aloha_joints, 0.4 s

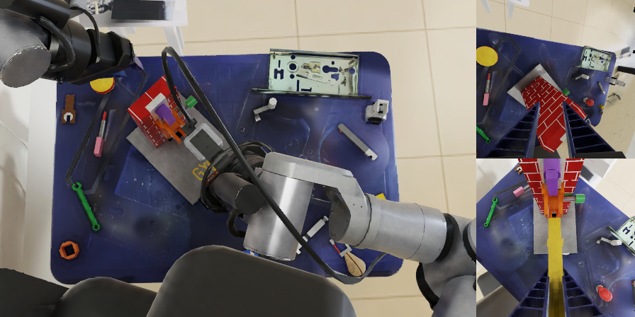R joints -62 -29 61 -122 -47 85 -57, 286 71 199, 23 42 -88, 88 -48 0, 18. L joints -51 90 -53 -110 97 51 30, 399 260 237, 30 -32 -90, 40 -81 42, 34. Camera 138 -1 1166, 18 5 -98, 28 -96 0
[-0.887, 1.570, -0.917, -1.912, 1.691, 0.884, 0.529, 0.33, -1.075, -0.509, 1.062, -2.133, -0.820, 1.477, -0.986, 0.17]

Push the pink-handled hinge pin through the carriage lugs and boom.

[-0.887, 1.570, -0.917, -1.912, 1.691, 0.884, 0.529, 0.34, -1.082, -0.483, 1.069, -2.098, -0.812, 1.471, -0.993, 0.00]
